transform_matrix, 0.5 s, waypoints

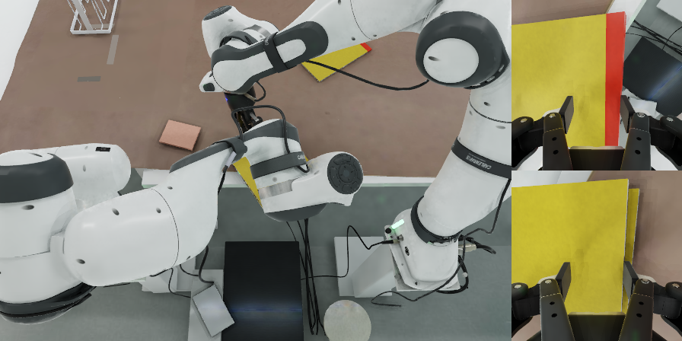R 202 47 43, -37 -21 -90, 74 52 -42, 55. L 61 -55 46, 31 20 -93, -78 -51 -37, 55. Camera -319 8 926, 43 3 -90, 3 -100 -2
right matrix: -0.562 0.740 -0.370 0.202 0.826 0.522 -0.212 0.047 0.036 -0.425 -0.905 0.043; gripper: 0.055
left matrix: 0.548 -0.775 0.314 0.061 -0.836 -0.510 0.201 -0.055 0.004 -0.373 -0.928 0.046; gripper: 0.055

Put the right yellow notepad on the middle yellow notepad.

right matrix: -0.552 0.749 -0.366 0.201 0.834 0.495 -0.244 0.041 -0.002 -0.440 -0.898 0.032
left matrix: 0.555 -0.750 0.359 0.090 -0.832 -0.501 0.239 -0.033 0.000 -0.431 -0.902 0.023
